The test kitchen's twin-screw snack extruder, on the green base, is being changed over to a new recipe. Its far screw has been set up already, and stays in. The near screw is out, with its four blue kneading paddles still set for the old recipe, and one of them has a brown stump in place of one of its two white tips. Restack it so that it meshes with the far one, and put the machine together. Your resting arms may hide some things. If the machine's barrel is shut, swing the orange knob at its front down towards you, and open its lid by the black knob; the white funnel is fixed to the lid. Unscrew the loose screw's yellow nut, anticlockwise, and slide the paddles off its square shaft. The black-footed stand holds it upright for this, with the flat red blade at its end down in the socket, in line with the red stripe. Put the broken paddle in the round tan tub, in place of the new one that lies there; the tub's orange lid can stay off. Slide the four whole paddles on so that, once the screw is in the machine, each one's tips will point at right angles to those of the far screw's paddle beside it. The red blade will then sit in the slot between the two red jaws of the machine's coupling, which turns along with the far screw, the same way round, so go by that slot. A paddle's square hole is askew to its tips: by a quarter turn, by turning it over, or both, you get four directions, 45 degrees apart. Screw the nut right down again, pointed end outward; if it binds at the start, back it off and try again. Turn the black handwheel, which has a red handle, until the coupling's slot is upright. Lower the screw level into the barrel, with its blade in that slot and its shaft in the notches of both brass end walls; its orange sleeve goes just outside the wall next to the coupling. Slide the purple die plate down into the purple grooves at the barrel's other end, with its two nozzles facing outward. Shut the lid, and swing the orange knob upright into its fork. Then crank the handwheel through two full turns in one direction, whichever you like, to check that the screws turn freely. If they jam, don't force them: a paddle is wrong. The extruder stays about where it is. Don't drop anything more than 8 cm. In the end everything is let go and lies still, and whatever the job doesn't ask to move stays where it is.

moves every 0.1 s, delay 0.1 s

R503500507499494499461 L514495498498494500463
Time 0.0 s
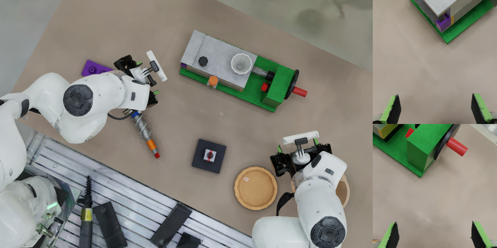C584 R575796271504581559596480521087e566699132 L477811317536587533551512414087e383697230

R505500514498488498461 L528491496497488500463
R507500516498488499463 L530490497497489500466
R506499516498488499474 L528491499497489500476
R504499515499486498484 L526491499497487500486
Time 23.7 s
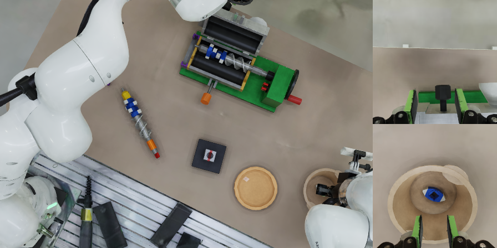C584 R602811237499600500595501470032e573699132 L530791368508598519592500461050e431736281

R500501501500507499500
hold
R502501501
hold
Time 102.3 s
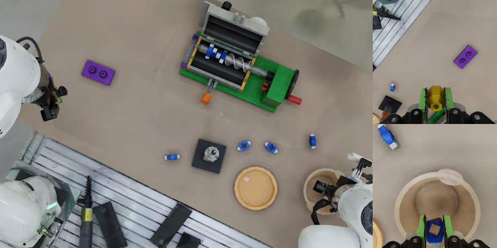C584 R601810240506599514591500459022e577701123 L429749293500600500469500595023e367708194

hold
hold
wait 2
R502511502
R504523503500501501490
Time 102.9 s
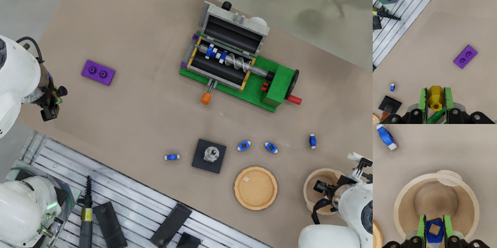C584 R601811240507599514591500458022e577701124 L429749293500600500469500595023e367708194

R503530502
R500525501
R498515500
R499512500
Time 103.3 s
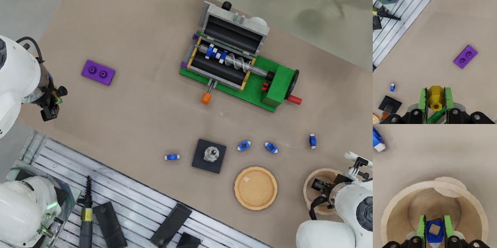C584 R602821240506599514591500457022e578699131 L429749293500600500469500595023e367708194

R499512501
R498511501
R499509500
R500507500
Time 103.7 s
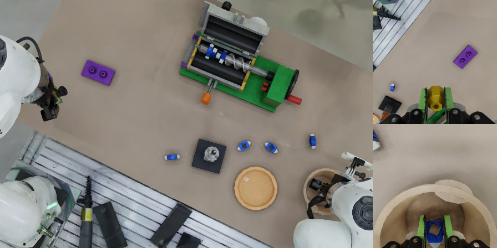C584 R602825241506599514590500457022e578699135 L429749293500600500469500595023e367708194

R499507499
R499508500
R499507500
R499504500
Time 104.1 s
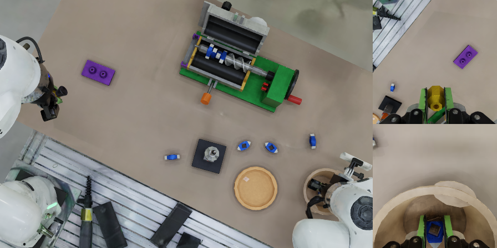C584 R602828240506599514590500457022e578699137 L429749293500600500469500595023e367708194

R499501500
hold
hold
hold
R499500500500500500514
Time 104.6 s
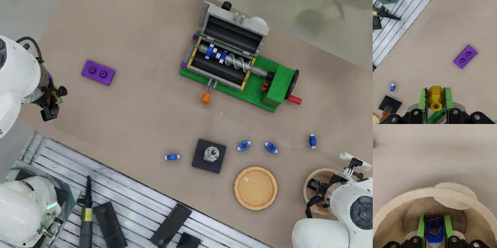C584 R602829240506599514591500457022e578699138 L429749293500600500469500595023e367708194

R499500500500500500509
R499499500500500500509
hold
R500485500
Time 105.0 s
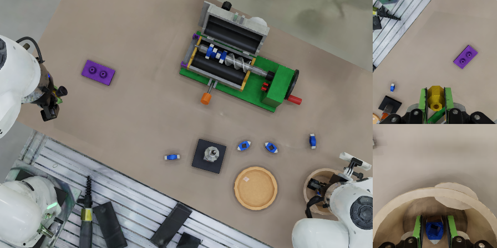C584 R602829241506599514591500458030e578699137 L429749293500600500469500595023e367708194

R500471499
R500461499
R501463498
R491475505502502497528
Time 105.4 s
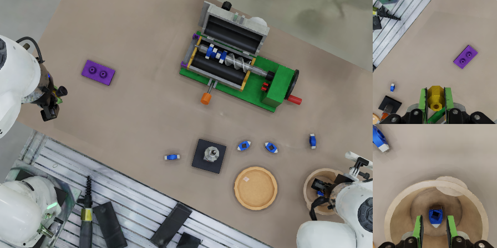C584 R602817241506599515591501458030e577700129 L429749293500600500469500595023e367708194

R481482512505503496528
R472495516507504494525
R472503518508505494516
R473506518508505494506
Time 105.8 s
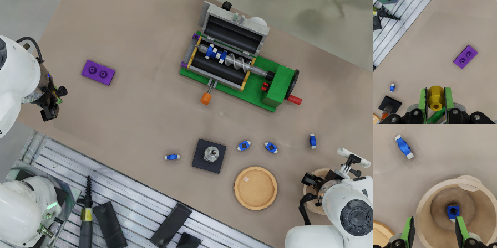C584 R593811246512597522589500454055e575700125 L429749293500600500469500595023e367708194

R473507519507505494500
R474506520508505494500
R473507520508504494500
R474510519508504494500
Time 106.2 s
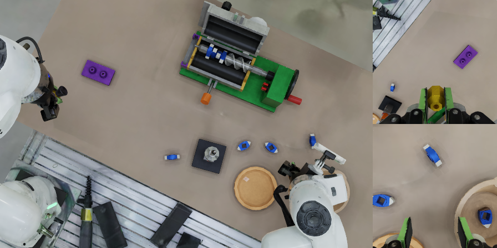C584 R581813254521593531585499448058e571699131 L429749293500600500469500595023e367708194

R475510518508505494500
R476510518508504495500
R485506512505502497500
R490506510504502498500
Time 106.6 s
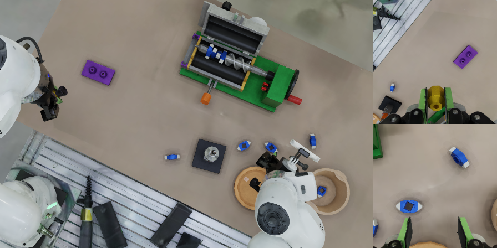C584 R570817260529587539582499443058e566698139 L429749293500600500469500595023e367708194

R490506510504503498500
R486508510504502497500
R490507508503501498500
R494503507503501498500
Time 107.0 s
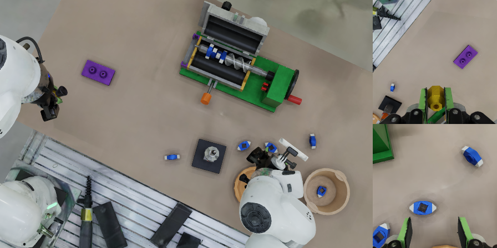C584 R566819263532584543580499441058e564698144 L429749293500600500469500595023e367708194

R495504505503501499500
R494504505502501499500
R495504504502501499500
R495504505502501498500
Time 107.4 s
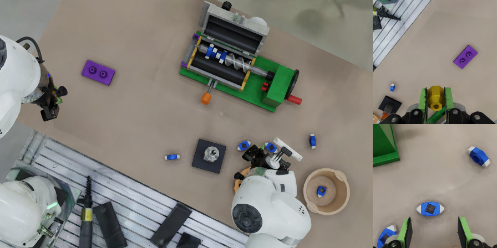C584 R563820265534582545580500439058e564698147 L429749293500600500469500595023e367708194

R496504505
R498503503
hold
hold
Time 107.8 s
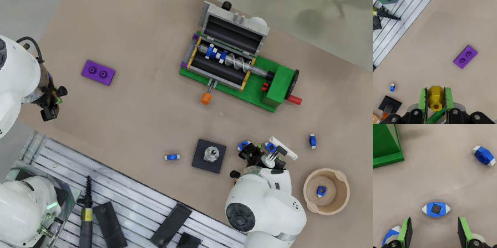C584 R562821266536581546579500439058e563699149 L429749293500600500469500595023e367708194

hold
R504507504
R508512508
R508515510
R505511510
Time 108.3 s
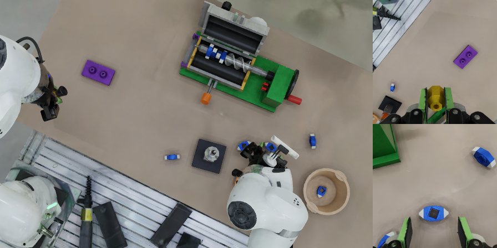C584 R564824268536581546579500439058e564699152 L429749293500600500469500595023e367708194

R502505505
R502504503
R503506503
R503507505
